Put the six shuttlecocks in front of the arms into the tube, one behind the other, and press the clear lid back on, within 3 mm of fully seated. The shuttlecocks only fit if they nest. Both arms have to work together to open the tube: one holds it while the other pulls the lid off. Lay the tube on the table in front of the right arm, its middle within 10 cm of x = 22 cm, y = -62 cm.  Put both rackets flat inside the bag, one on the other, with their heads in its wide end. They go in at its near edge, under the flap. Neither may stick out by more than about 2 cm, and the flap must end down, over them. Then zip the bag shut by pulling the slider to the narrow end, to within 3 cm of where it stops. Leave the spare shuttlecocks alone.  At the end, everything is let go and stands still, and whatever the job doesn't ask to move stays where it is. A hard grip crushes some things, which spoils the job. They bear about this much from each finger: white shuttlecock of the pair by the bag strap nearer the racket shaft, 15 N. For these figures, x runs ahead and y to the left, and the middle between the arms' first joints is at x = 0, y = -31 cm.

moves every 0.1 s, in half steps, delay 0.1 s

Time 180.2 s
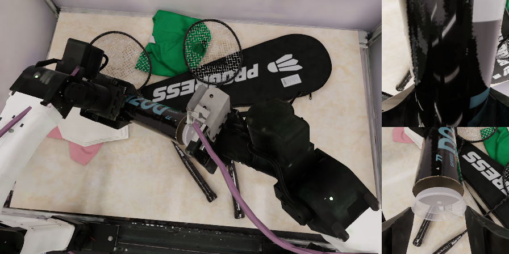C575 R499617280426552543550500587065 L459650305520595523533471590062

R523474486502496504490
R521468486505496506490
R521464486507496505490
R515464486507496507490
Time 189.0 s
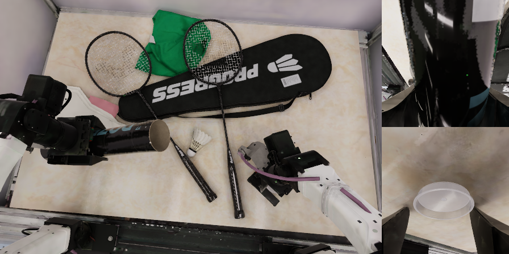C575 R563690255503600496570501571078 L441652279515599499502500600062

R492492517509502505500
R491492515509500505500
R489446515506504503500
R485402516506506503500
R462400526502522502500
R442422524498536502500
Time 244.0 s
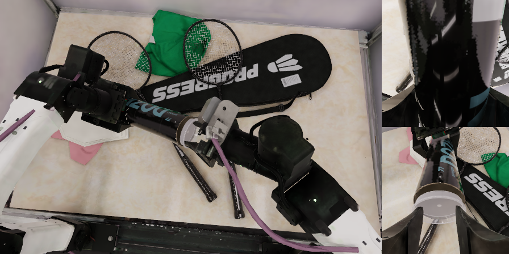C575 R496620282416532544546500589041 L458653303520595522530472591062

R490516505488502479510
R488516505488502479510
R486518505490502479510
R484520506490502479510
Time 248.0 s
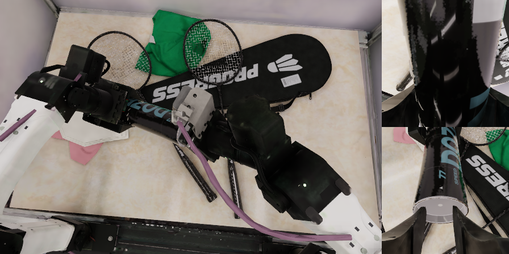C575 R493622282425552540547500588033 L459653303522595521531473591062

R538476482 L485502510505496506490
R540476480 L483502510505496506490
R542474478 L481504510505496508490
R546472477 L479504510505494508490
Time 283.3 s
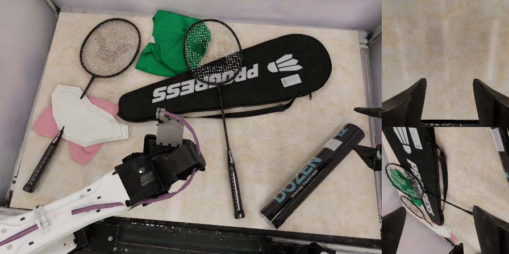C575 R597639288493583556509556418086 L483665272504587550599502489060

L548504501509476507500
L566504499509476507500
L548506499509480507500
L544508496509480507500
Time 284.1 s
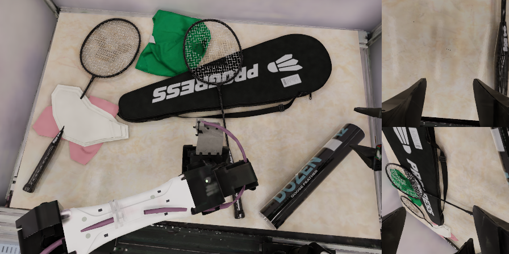C575 R597639288493583556509556418086 L507667267499587550600501499060

L538508498509480511500
L554506501511480509500
L542510500511482511500
L524514496509484513500
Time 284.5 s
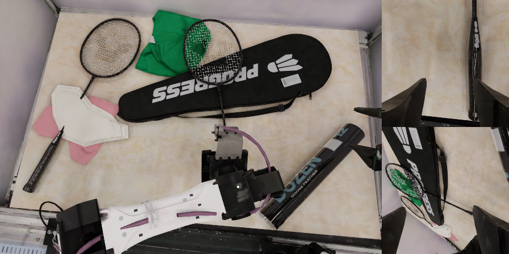C575 R597639288493583556509556418086 L518668265498586550600500504060

L512510501510484515500
L515504507511486513500
L511506507511488513500
L501508508511488513500
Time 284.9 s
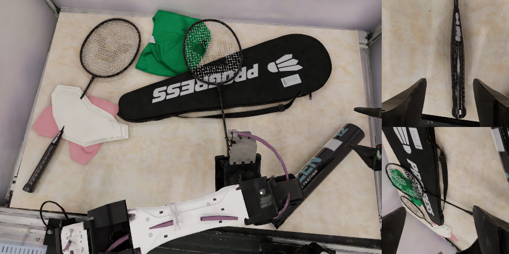C575 R597639288493583556509556418086 L526669262495586550600501508060

L495508509511490513500
L495506513511490513500
L495506513511492511500
L497506512511492511500
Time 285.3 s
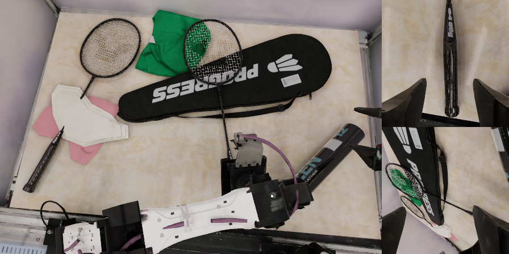C575 R597639288493583556509556418086 L529670261493586550599502510060

L495508511509492513500
L493506511509492511500
L487508513509494513500
L477508512509494513500
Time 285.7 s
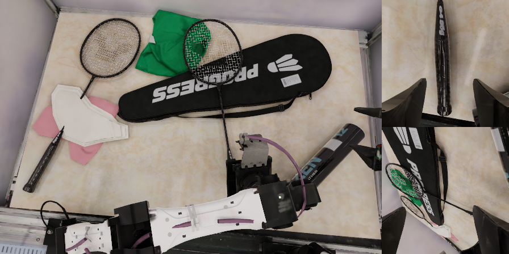C575 R597639288493583556509556418086 L531670261493586550599502512060

L479506514511496511500
L481506514511496511500
L482506516511496511500
L483506514509496509500
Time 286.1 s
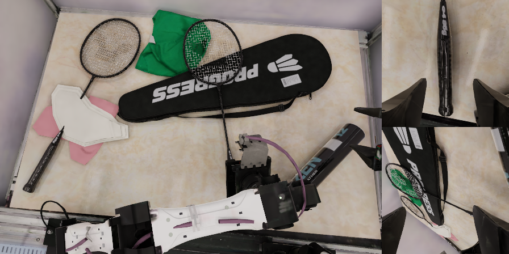C575 R597639288493583556509556418086 L531670261491586551599503512060

L487506511507496507500
L493502507
L498498504
hold
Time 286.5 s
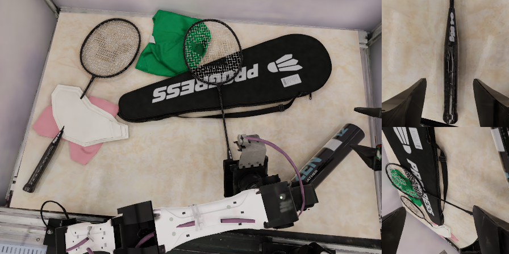C575 R597639288493583556509556418086 L528671262487583554599507514060

hold
hold
hold
hold
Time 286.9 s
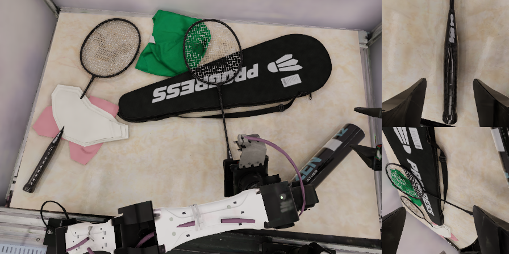C575 R597639288493583556509556418086 L529670263487583554599507514060

L499530508498502500490
L496552517498502500490
L496560519498500500493
L502552520
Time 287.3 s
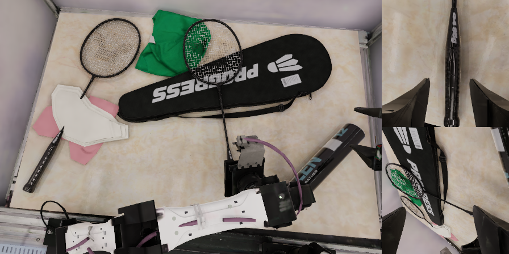C575 R597639288493583556509556418086 L527675262484583554599509514051

L511538525499502490500
L508540523499502492500
L506528518499504494500
L512518515499504492500
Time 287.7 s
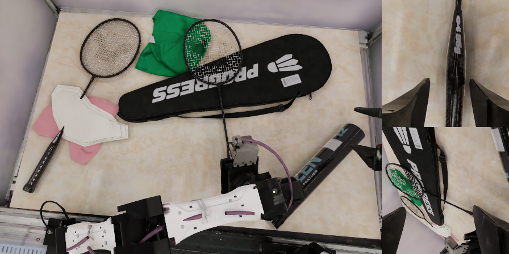C575 R597639288493583556509556418086 L526683265484583553598510515051

L509516513499504492500
L503518514499504494500
L501518514
L503514514
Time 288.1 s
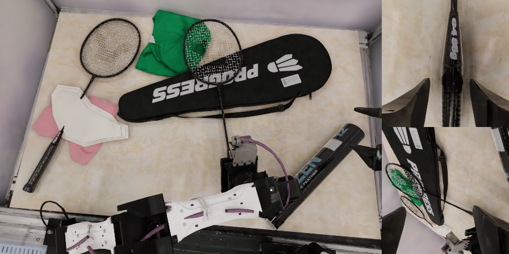C575 R597639288493583556509556418086 L527686265485583554599508514051

L505512514
L503512514
L501508512
L501504510
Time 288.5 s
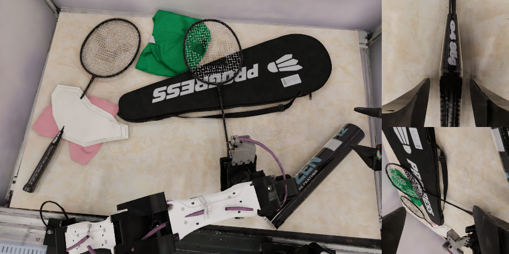C575 R597639288493583556509556418086 L527688266486583554599507514051

L497504510
L497504510
L497504508
L497504510
L497504508
L497504508
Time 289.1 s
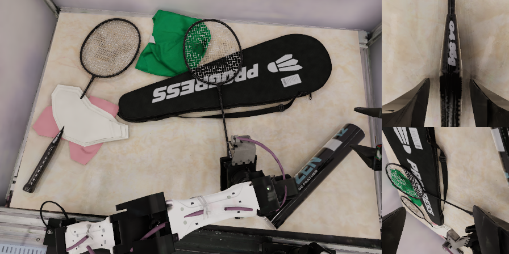C575 R597639288493583556509556418086 L527688266487583554599507513051

L496504504
L496504502
L496504500
L496504498
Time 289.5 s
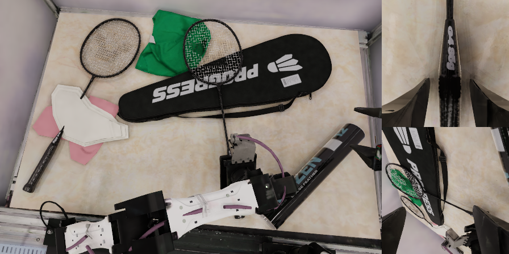C575 R597639288493583556509556418086 L527688267488583554599506513051

L496504498
L496504498
L496502498
L498502498
L498502498
hold
L500502498
hold
L500502496498500502460
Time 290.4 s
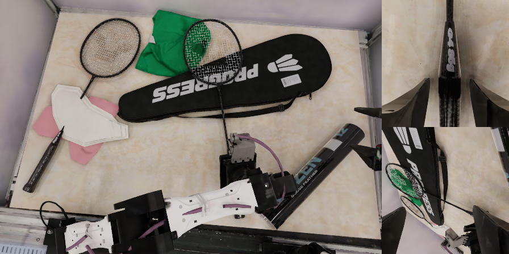C575 R597639288493583556509556418086 L527688268488583554599506513051

L500502498498500502460
L500502496498500502460
L501502494498500502476
L501500494500500502476
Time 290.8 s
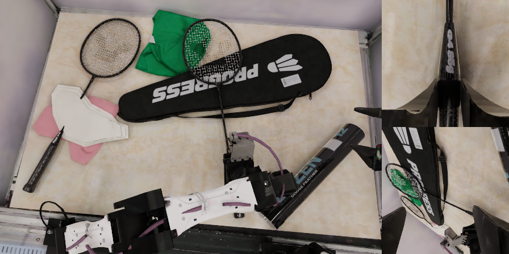C575 R597639288493583556509556418086 L527688268488584554599505514026

L501500494500500502476
L501500494
L499502494
L500502496
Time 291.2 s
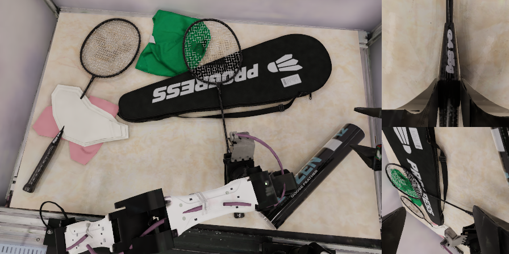C575 R597639288493583556509556418086 L527688268487584554599506514026

hold
R480516516510502501460 L498478498
R457530530518502502460 L498456498
R438546542524504504464 L500434498
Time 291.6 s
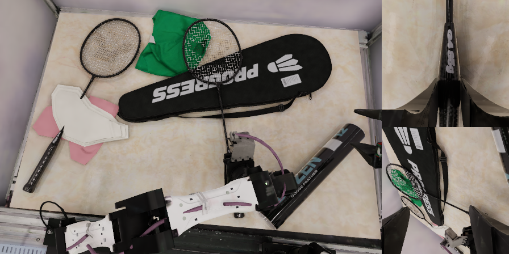C575 R596640289494582557510557419063 L527688268487584553599507514026

R447534537522506504491 L504436500
R457526549526510503495 L494432503501504494490
R461526554530512501500 L478436504501510494490
R448536558532512503500 L468426503503514494490
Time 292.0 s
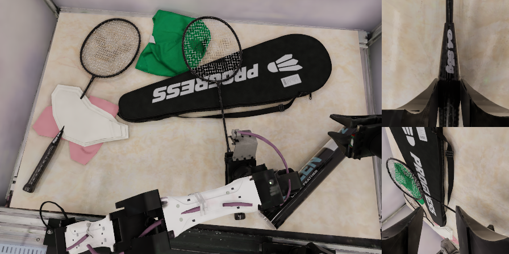C575 R587647293492576564510565424041 L526684267484584551599510513026

R453530549528510503500 L481414506505516487490
R459524552530512503500 L483412510506522479490
R462520558536514502500 L471430515508528477490
R448528562538512502500 L451448515506534479490
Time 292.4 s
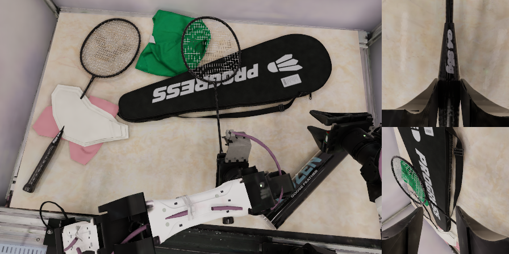C575 R578654298491569572509572431041 L518679265485585550599514506026

R457522551532512503500 L474450521508528477490
R461522556532512503500 L486450525509530473490
R464528560533514505500 L488454523511534471490
R452544559533512505500 L468462519510538475490
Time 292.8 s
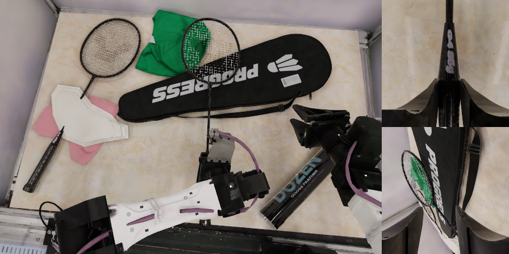C575 R569658305492559580508581442041 L507678265491586550599514493026

R460538546527512505500 L480456520510532475490
R476536543527512505500 L482450524509534471490
R490532543526514503500 L476456523509538471490
R492540539524512504500 L464464518510540475490
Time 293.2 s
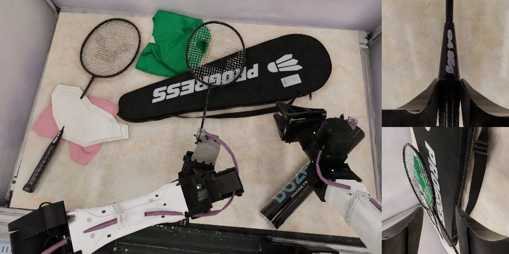C575 R562667311492552585506586449041 L496677264500588548597512478026

R493556531517508504500 L458460520510542475490
R499556526514506503500 L464458522511546473490
R504548524512506503500 L466462520509544473490
R504528516510506503500 L462464520510546475490
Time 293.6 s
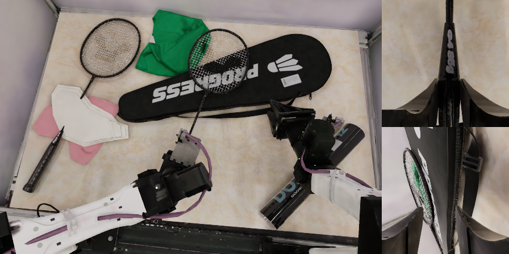C575 R560678315493548587505588452041 L483677264510589545592509462026

R503504510510506503500 L462464520512550475490
R503488508510506503500 L466468520512548475490
R502490504508504503500 L459468516512550477490
R502498500504504504500 L460468518512552475490
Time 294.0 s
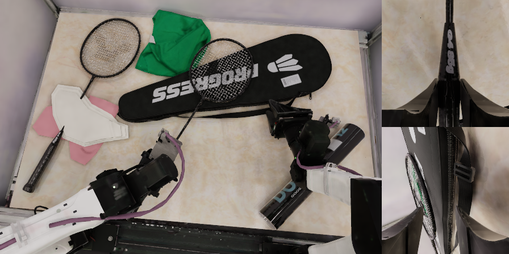C575 R561680317494546589505589455041 L470676264520590539585504447026

L464470518512550477490
R502504496 L457472516512552479490
R501510494 L453474513512556481490
R499512492 L452482507510554483490
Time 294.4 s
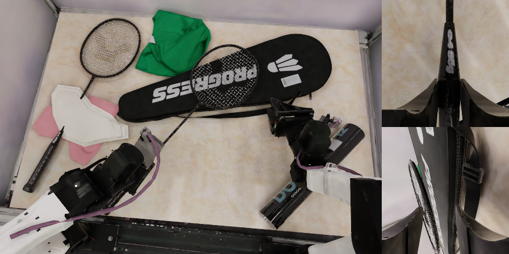C575 R561678317495543590503590457041 L459675265531589534575499434026

R499510494 L446484501511558485490
R498504496 L446484499511562485490
L450484499511560485490
L446486499513562485490
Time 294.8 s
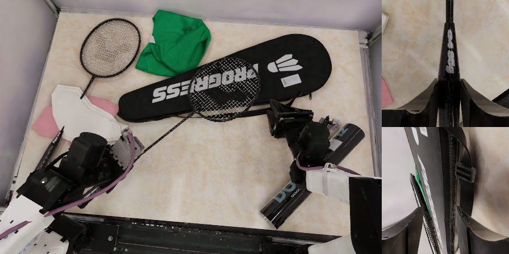C575 R561679317495544590502590456041 L446674266538589525564495423026

L446484499512566483490
L452480503514562482490
L453482509516564482490
L459482512518562482490
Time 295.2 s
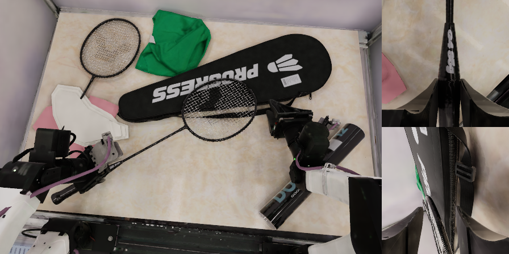C575 R561679317495544590502590456041 L433675264543589513549489414026

L461484512518558482490
L473486515520548484490
L493496515521538486490
L508504515521528486490
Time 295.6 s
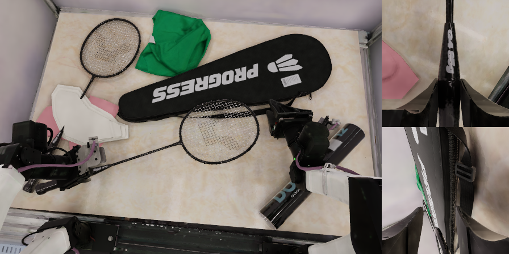C575 R561679317495544590502590456041 L424676264548587504531487406026

L512510517519520488490
L512514517517512488490
L512516515515508488490
L512516517515506488490
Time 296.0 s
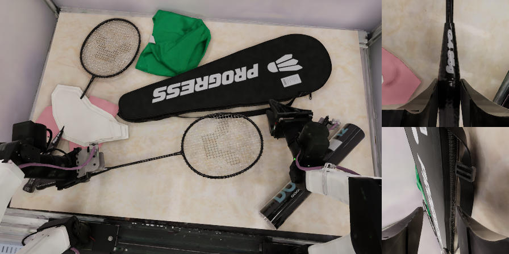C575 R561679317495544590502590456041 L423678263550587500522488403026

L510516519517504488490
L510516521517504488490
L512512519517504488490
L514506521517504490490
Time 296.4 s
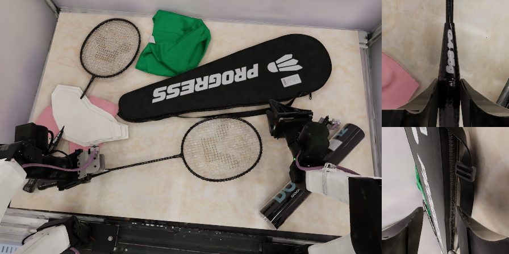C575 R561679317495544590502590456041 L423681263550587500521488403026

L514500521517502490490
L514498521515502490490
L516496518515502488490
L516496517515502488490
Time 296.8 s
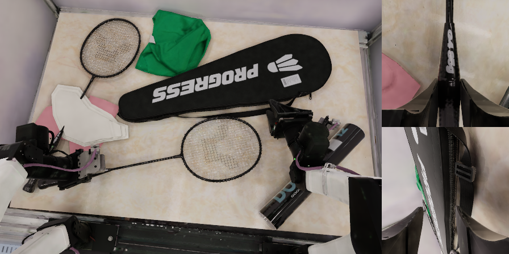C575 R561680317495544590502590456041 L422682263550586500520489403026

L514496515513502491490
L511496513511500493490
L505494512508500495490
L503494506
